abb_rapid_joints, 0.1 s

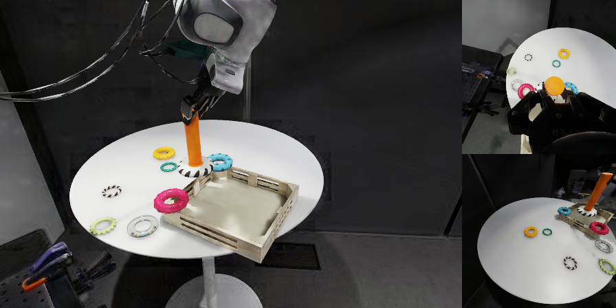R joints -1 16 -6 -108 36 107 54, 572 71 275, -13 56 -82, 97 23 0, 39. Camera 184 -484 528, 61 64 -48, 72 -69 -1
MoveAbsJ [-1.0,15.9,-5.5,-108.5,36.4,107.4,54.5], vmax, fine, tool0;
g_MoveTo 38.9;

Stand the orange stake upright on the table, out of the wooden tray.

MoveAbsJ [1.4,12.7,-4.0,-111.9,37.6,110.1,58.8], vmax, fine, tool0;
g_MoveTo 0.3;
